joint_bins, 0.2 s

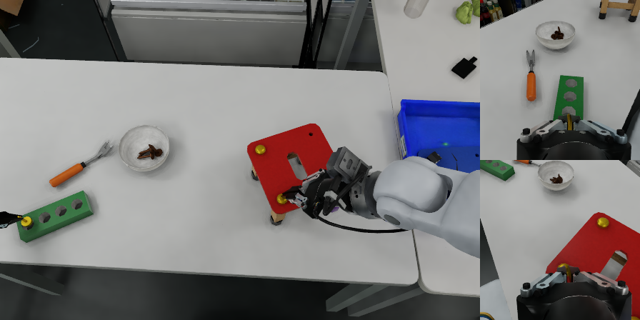R joints 63 49 -117 111 95 -19 -10, 471 -55 150, 25 52 -82, 90 -43 1, 5. L joints 61 5 6 -72 -61 -13 59, 406 519 74, 41 -59 -70, -81 -58 1, 5. Camera 167 14 896, 45 3 -89, 7 -100 0

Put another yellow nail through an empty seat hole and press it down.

127 129 127 127 128 127 126 13 126 131 127 123 118 136 133 0
